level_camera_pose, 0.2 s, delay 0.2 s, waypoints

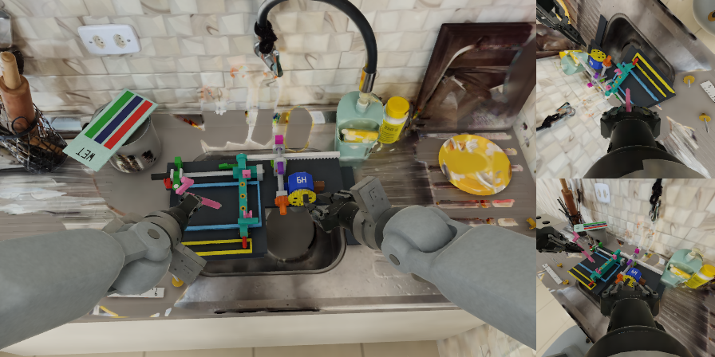R 93 776 373, -41 72 57, 80 -1 59, 30. L -146 780 374, 14 74 65, -61 59 -53, 14. Camera 952, 0 88 48, 100 0 0
R523694343459572557580499559030 L463695343514574565439559447014

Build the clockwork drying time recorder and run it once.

R523694343459572557581499559030 L468695344514575565407532482000
